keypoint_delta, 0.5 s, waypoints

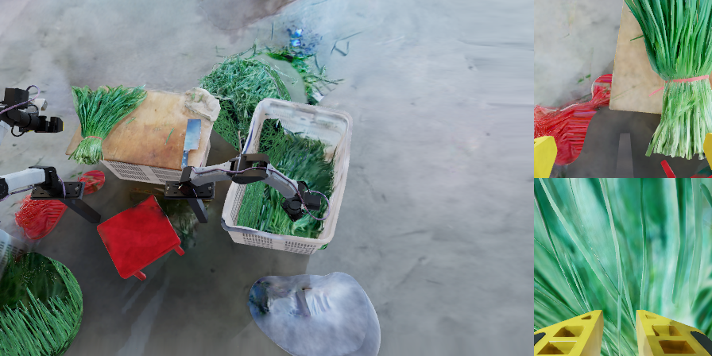R 106 1463 546, -2 100 0, 57 2 -82, 21. L -886 1138 801, 0 91 41, 100 0 0, 94. Camera 1703, 0 89 45, 100 0 0

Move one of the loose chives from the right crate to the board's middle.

R500508501501500503506499496 L500500500505500500496500500
